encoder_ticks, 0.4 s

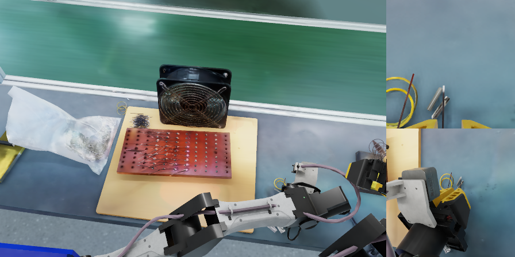R joints -49 99 96 -90 -40 -42, 280 -385 226, 47 46 -76, 0 -86 -52, 94. L joints -67 153 134 -47 -38 -56, 326 -275 36, 70 -6 -71, -5 -100 4, 12. Camera -116 -44 968, 54 7 -84, 13 -99 0
1490,3179,3141,1029,1588,1572,94,1283,3784,3574,1515,1617,1411,12

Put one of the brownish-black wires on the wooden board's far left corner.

1490,3179,3141,1029,1588,1572,94,1283,3811,3585,1508,1618,1415,11
